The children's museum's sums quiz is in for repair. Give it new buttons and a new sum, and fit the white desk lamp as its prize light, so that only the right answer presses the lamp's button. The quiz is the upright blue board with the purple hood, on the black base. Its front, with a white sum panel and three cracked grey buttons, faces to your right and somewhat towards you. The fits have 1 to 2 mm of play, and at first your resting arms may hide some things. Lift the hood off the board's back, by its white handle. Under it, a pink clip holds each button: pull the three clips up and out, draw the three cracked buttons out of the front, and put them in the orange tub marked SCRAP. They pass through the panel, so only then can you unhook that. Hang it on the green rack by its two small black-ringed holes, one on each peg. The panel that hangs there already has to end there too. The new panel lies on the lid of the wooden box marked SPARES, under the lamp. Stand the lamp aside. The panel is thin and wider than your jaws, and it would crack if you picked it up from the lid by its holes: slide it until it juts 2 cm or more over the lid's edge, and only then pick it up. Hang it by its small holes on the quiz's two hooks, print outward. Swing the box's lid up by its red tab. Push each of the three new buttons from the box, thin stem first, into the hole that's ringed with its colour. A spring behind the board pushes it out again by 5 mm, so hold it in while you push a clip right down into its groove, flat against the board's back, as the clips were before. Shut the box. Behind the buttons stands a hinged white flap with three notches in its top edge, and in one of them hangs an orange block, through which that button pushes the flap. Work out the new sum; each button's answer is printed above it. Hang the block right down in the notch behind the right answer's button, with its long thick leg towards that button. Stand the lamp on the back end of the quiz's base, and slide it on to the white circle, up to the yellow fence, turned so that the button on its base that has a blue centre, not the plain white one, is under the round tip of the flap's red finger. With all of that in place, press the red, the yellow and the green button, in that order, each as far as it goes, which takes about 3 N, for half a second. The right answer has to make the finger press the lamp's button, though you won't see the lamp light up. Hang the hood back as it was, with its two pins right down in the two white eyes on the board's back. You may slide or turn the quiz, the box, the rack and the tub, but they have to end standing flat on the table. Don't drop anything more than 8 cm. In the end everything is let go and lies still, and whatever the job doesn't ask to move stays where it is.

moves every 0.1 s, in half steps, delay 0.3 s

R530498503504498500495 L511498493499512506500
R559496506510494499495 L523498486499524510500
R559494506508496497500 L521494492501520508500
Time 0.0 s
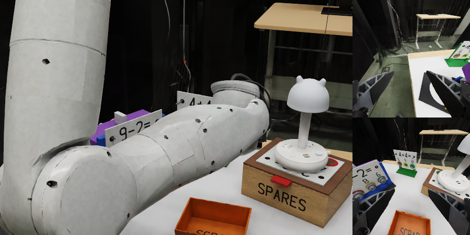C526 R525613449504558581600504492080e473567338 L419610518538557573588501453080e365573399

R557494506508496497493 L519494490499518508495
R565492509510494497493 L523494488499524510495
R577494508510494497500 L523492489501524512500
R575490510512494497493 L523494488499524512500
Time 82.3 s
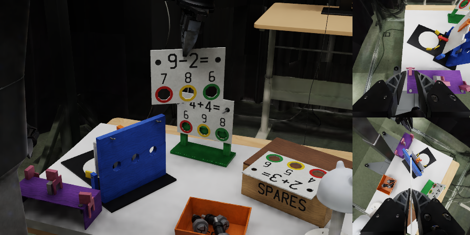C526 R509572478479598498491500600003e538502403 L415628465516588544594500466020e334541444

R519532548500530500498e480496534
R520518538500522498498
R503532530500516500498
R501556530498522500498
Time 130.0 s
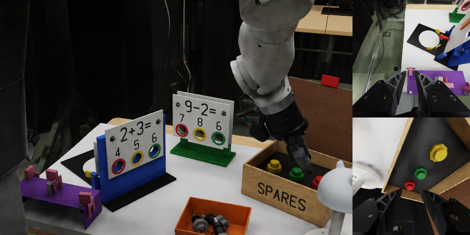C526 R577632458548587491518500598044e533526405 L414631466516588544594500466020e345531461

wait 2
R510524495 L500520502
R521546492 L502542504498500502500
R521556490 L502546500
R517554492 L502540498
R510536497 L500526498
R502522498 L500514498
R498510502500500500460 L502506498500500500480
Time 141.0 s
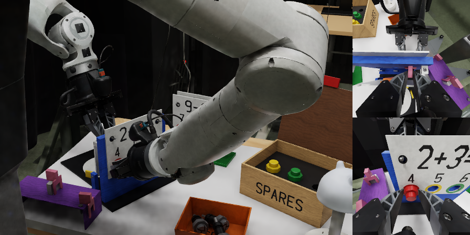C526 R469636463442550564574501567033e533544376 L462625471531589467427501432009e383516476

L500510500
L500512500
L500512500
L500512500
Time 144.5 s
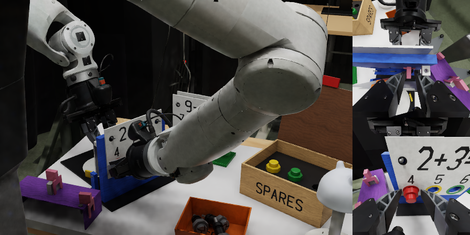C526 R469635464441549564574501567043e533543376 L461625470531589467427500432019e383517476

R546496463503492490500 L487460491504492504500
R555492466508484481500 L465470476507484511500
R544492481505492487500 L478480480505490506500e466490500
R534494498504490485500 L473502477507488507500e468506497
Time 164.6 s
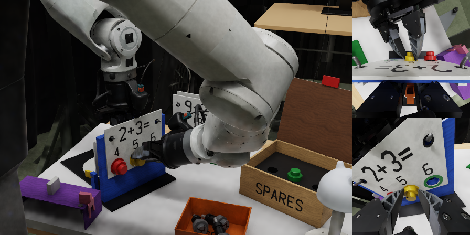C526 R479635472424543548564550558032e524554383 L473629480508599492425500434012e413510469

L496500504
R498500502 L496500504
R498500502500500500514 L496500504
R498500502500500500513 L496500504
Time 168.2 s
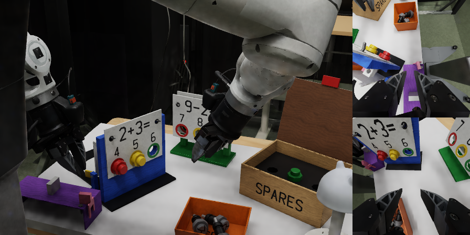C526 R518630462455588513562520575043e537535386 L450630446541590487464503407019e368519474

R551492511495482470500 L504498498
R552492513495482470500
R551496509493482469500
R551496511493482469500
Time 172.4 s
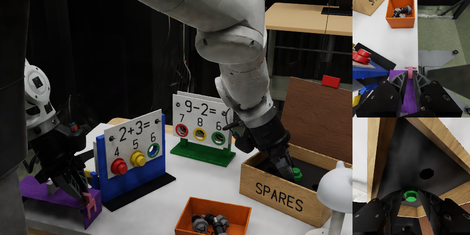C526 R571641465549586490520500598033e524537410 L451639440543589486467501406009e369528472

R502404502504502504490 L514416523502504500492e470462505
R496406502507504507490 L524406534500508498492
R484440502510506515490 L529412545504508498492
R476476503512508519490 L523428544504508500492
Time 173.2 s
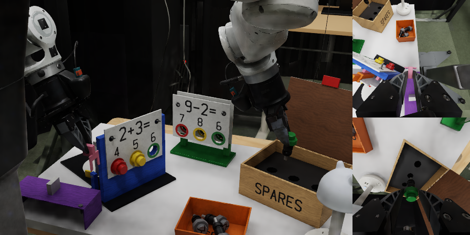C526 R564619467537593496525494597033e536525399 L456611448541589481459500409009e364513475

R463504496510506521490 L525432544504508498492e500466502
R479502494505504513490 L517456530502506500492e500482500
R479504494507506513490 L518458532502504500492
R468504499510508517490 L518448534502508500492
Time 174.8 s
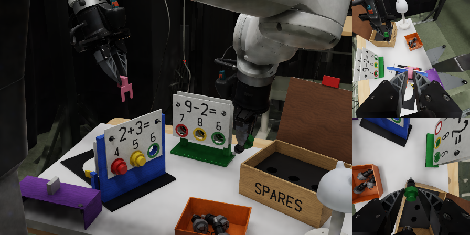C526 R539622467490598520546487588033e540527383 L473590477535589471435501424009e381500477

R463510496510506521490 L525552550500510502492
R479508492505504513490 L516536533
R475510495508506515490 L515542527500506500492e537542492
R462510500512508521490 L515554531500510500492e549554485
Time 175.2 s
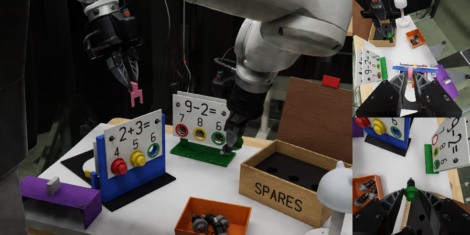C526 R534623468481595526551487585033e541528380 L477596484533589468429501429009e389505476

R463516492510506521490 L517556526498506500492
R457520493511508525490e491524475 L512560515
R449522495515512529490e489530473 L505570508
R463524488508506519490 L500548498
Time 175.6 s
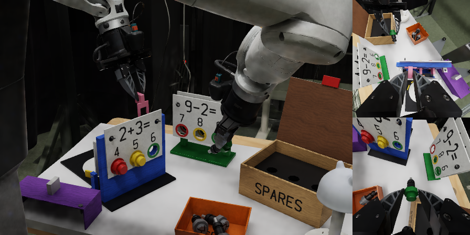C526 R526624469469588536557487581033e540531376 L480607490531589466425501433009e399515474

R460526484506506519490 L500518498
R450518501515510529490 L502500504
R439530494516510533490
R441532492516512533490
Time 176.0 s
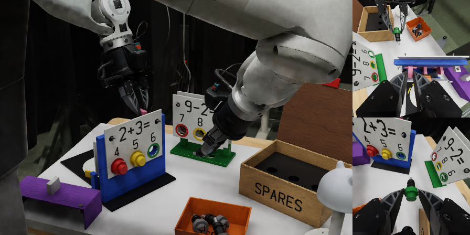C526 R519627469459579545563489577033e538535373 L480614490530589466426500433009e403520471

R443530492516510533490
R449528491511508527490
R459522496508508521490
R466510506505504513490
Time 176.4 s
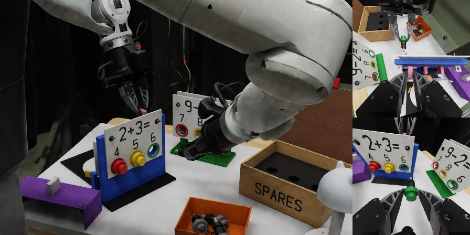C526 R508631469446561558570494571033e535541371 L481614490531589466426500433009e403520471

R475508511503502506490
R479502514502502504490
R483500512502502504490
R487500507
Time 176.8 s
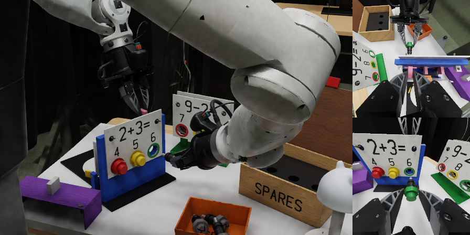C526 R501634470443553562573499568033e532546371 L481614490531589466426500433009e403520471

R489500507502500504490
R489500507
R489500507502502504490
R489500509
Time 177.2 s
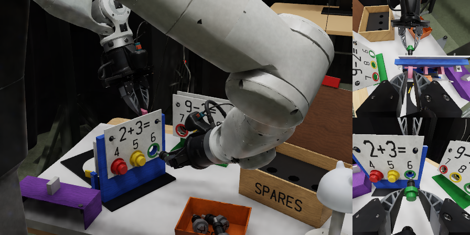C526 R499635471443552564574499567033e531547372 L481614490531589466426500433009e403520471

R492500505
R496498502
hold
hold
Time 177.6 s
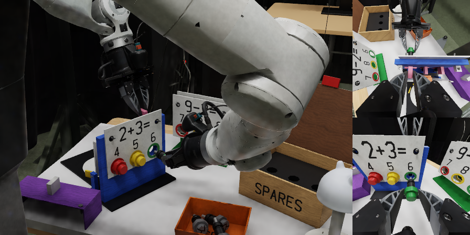C526 R497635473442550565574500567033e530548373 L481614490531589466426500433009e403520471

R502498498502500504490
R504498496505498506490
R498502500 L504508496502498502492
R489500511 L507514493
R480498520 L505520489
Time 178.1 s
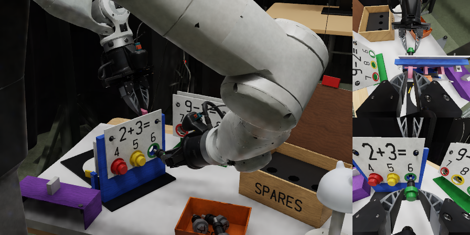C526 R497635472441548565574500567033e530549373 L481614490531589466426500433009e404520471

R480496524 L501524494500498502492
R478498524 L498526496
R480498524 L500522496
R486498518 L500516496
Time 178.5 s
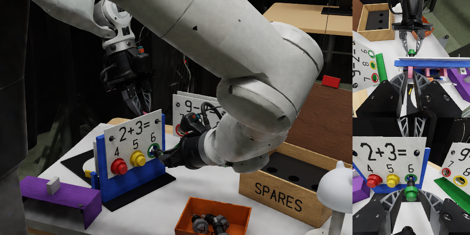C526 R495635475441548565574500567033e528550375 L482617490530590468427501432009e405521470

R487498513 L500508496
R489500513 L498504496
R489498513 L498504496
R493498509 L498502496
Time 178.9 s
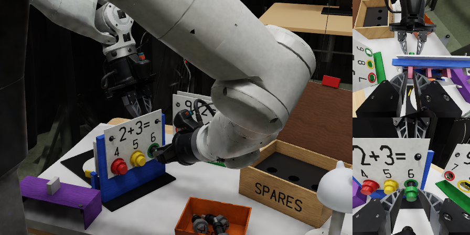C526 R492635478441547565574500567033e527551377 L482620490530590468427500432009e406523469

R493498509 L498502496
R493498511 L500502496
R491498511
R491498509
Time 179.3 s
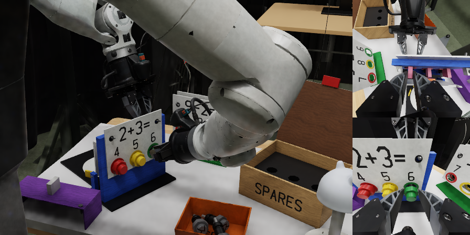C526 R490635480441547565574500567033e527552378 L482620490530590468427501432009e406523469

R495498507
R496498504
R496498504
R496498502
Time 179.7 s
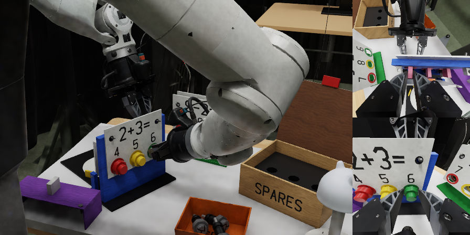C526 R489635481441548565574500567033e526552379 L482620490530590468427501432009e406523469

R498498502
hold
R498498502
hold
R498498502
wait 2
L500510500
L500518498
L500524498
L500522500
L500520500
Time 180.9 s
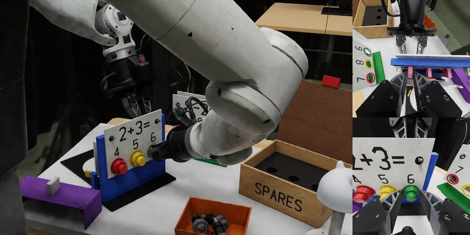C526 R489635481441548565574500567033e526553379 L482622489530590468427500432009e407525469

L500512500
L500510500
L502510500
L502512498
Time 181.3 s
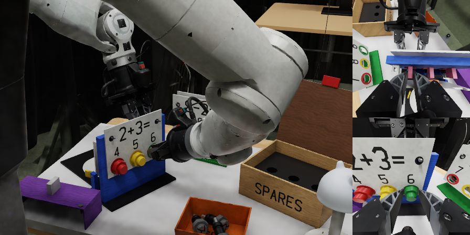C526 R489635481441548565574500567033e526553379 L482626489530590468427500432009e409528467

L500512498
L502514498
L502508500
hold
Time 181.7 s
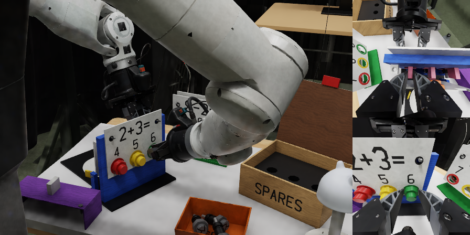C526 R489635481441548565574500567033e526553379 L482628489530590468427500432009e410529465

hold
hold
hold
L502502498500500498514
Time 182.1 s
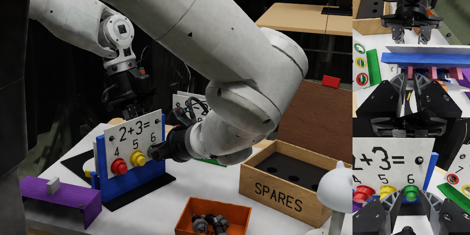C526 R489635481441548565574500567033e526553379 L482629489530590468427500432010e411530465

L500502498500500498511
L498502500500500500508
L495498511
L497498508
L499498506
R500498500500500500514 L499498506
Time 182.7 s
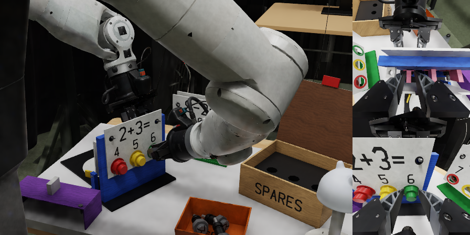C526 R489635481441548565574500567033e526553379 L482629488530590467427500432019e411530465

R500498500500500500512 L497498508
R500500500500500500509 L497498508
R508508495 L497498506
R507508493 L497498506
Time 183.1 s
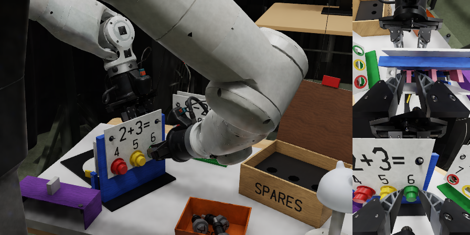C526 R488634482440546565574500568043e526553379 L482629488530590467426500432019e411530464

R507508493 L497498508
R507508493 L497478510
R507508493 L495458511
R527504473 L500440516
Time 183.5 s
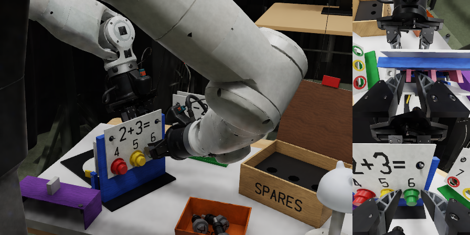C526 R488634482440546565574500568043e526552379 L482629487530590467426499432019e409529466

R547500451 L500432514
R549504449 L501446512
R556500460498510498500 L500450514
R565488469502518500500 L499448510
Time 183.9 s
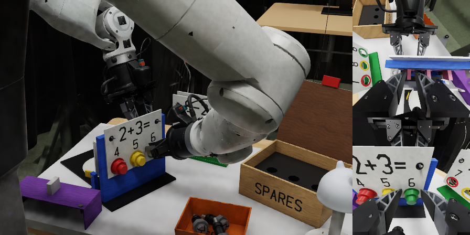C526 R492632478440546565574500568043e528550376 L482619487530590467426499432019e405523470

R565490469502518498500 L499448512
R566488477502522498500 L499470512
R569480491506528497500 L497488510
R557488492504522498500 L497494510
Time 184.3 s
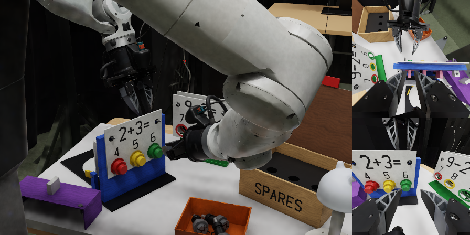C526 R502629474446544572580498561043e531547370 L482611488530590467426500432019e403518472

R555488490502522500500 L497494510
R566480497506530499500e502490466 L497494512
R556486494504524498500e501494470 L497494512
R549492487502522500505 L499496510
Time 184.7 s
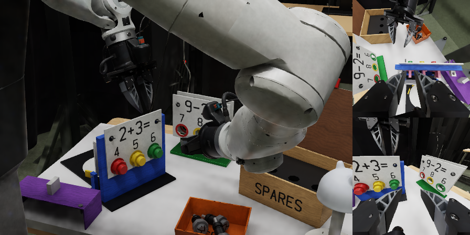C526 R513624475460540583589496545043e533543364 L482610488530590467426500432019e402516473

R561484491504528500505 L499496510
R554486494504522500500 L497494510
R551486492504522500500 L499496510
R564480497506530499500 L499496510
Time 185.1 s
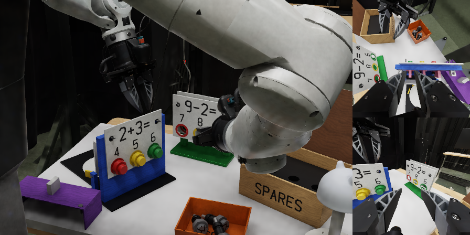C526 R525618477478534591596493526048e533542360 L482610488530590467426500432019e402516473

R552486494504522500500 L499496510
R552486494504522500500 L499496508
R564478499506528499500 L499496508
R552482498504522500500 L499496508
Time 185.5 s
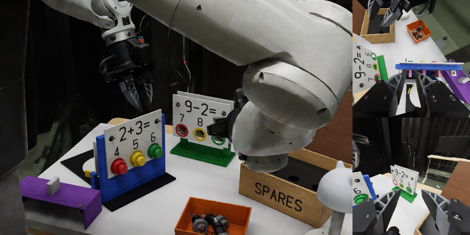C526 R537612477495529596600493507048e534540357 L482610488530590467426500432019e402516473

R550484497504524500506 L499496508
R562480497506528499506 L499496508
R550484497504522500500 L499496508
R550484499504524500500e491512493 L499496506
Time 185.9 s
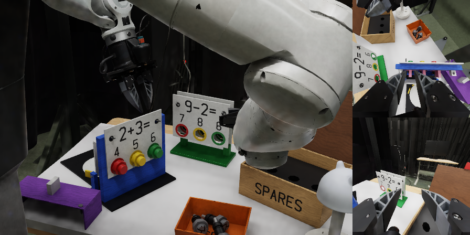C526 R549606478514523596599493487052e534540357 L482610488530590467426500432019e402516473

R560480500506528499500e487518495 L498498504
R546488497504522500500 L498498504
R546490497504522500500
R560480500506528499500
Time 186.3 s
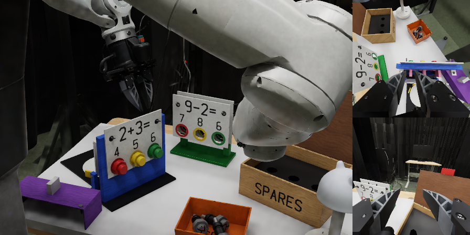C526 R559601479530518594595494471053e533541356 L482610489530590468427500432019e402516473

R551482503504524502500
R549482503504522502505
R551482503506522499505
R547482503506520499500
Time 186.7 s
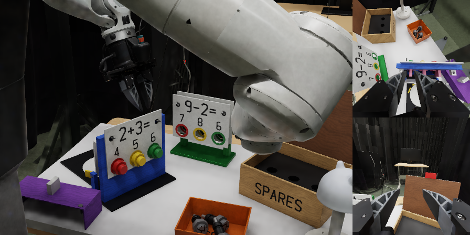C526 R570596480547514587588497453054e531544358 L482610489530590468427500432019e402516473

R532488501502514500500
R528492499502512500500
R526494499502512500500e491514507
R522494500502510500500
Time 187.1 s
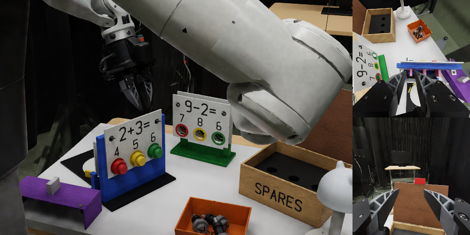C526 R577593480557511582582499443058e530546360 L482609489530590468427500432019e402516473

R518498498500508500500
R516500498498508498500
R516498498500506498500
R514500499500506500500
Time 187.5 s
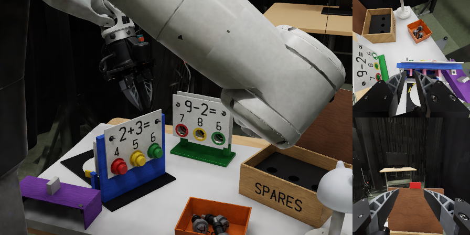C526 R581591481562509578578500438058e529548362 L482609489530590468427500432019e402516473

R516500496
R514498499500506500500
R512500497
R506504497
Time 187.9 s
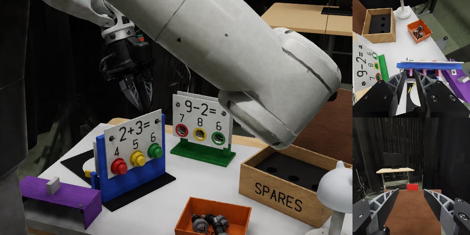C526 R584590481565508575576501435058e529549363 L482609489530590468427500432019e402516473

R506506495
R504504496
R504504498
R504504498
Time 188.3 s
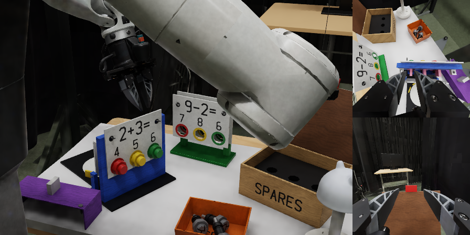C526 R585589481567507574574502433058e529549364 L482609489530590468427500432019e402516473

R504506496
R504506496
R504506496
R504506496
R504506496
R502504498
R502504498
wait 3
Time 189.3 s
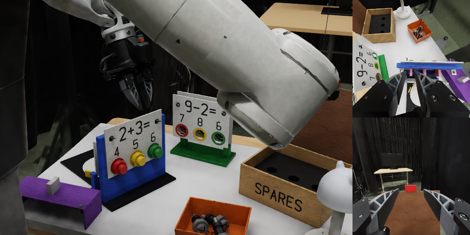C526 R585590481567508574574501433058e528550365 L482609489530590468427500432019e402516473

hold
R505504506
R511506513502500496500
R525504531
R537502546
R542494552
R540494550
R524494536
